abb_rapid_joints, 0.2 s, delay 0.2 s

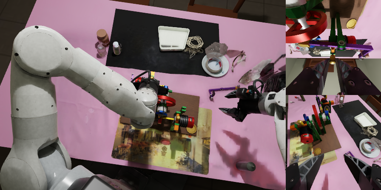R joints 4 -47 -12 -60 42 6 74, 519 -176 206, -2 54 -84, 100 5 1, 56. L joints -33 -65 47 -123 22 36 -65, 451 137 213, 66 26 -70, -37 93 0, 15. Camera 152 -5 960, 28 17 -95, 53 -85 0
T_ROB_R: MoveAbsJ [3.5,-46.7,-12.1,-60.4,41.7,5.9,74.2], vmax, fine, tool0;
T_ROB_R: g_MoveTo 56.0;
T_ROB_L: MoveAbsJ [-33.3,-65.3,47.5,-123.0,21.5,36.0,-65.0], vmax, fine, tool0;
T_ROB_L: g_MoveTo 15.5;

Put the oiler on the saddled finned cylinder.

T_ROB_R: g_MoveTo 55.3;
T_ROB_L: MoveAbsJ [-33.0,-64.4,47.1,-122.6,20.7,34.3,-64.3], vmax, fine, tool0;
T_ROB_L: g_MoveTo 0.0;
